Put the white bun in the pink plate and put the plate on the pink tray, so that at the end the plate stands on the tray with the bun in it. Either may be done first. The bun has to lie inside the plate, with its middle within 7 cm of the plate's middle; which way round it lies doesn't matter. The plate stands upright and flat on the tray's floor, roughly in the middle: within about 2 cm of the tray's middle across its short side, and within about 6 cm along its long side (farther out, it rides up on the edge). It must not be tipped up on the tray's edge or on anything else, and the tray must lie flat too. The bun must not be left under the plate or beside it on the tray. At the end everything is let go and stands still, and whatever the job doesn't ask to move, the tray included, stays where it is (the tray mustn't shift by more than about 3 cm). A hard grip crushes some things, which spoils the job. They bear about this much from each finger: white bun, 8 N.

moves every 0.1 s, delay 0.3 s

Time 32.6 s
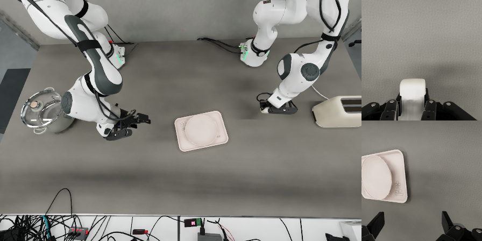C570 R446681313545589508411545490088e376573410 L617712346500600500400500506033e622564429

L500502499
L499502499
L499502498
L500502498
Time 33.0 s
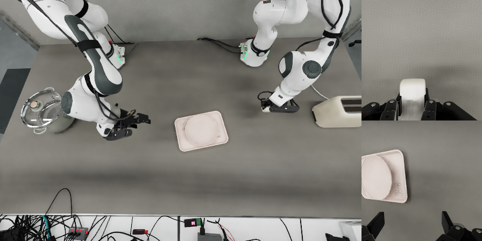C570 R446681313545589508411545490088e376573410 L618710346500600500400500506033e622563431

L500502498
L500502498
L500502498
L500502498
L500502498
L500502498
L500502498
L500502498
L500502498
L486502494
L472502490
L472501490
L464501488
L461501487
L456501486
L467501489
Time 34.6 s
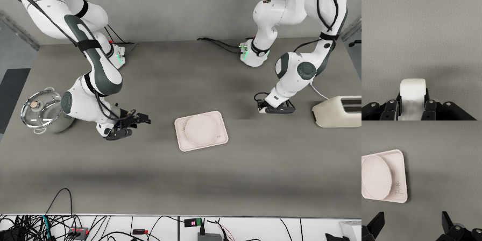C570 R446681313545589508411545490088e376573410 L612710344500600499400500505033e620563429

L466501489
L464501488
L458501487
L467501490
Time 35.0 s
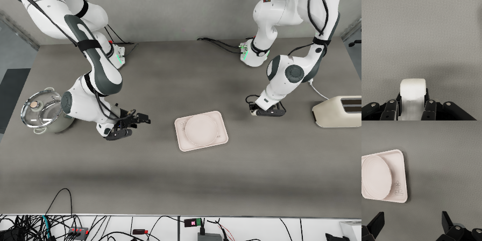C570 R446681313545589508411545490088e376573410 L601710341500600499400500506033e618565426

L465501489
L464501488
L458500486
L467500489
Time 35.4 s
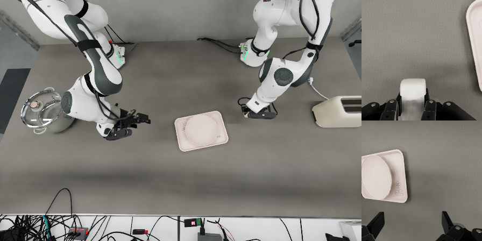C570 R446681313545589508411545490088e376573410 L590711338500600499400500506033e615566423

L464501488
L463501488
L457500486
L466500489
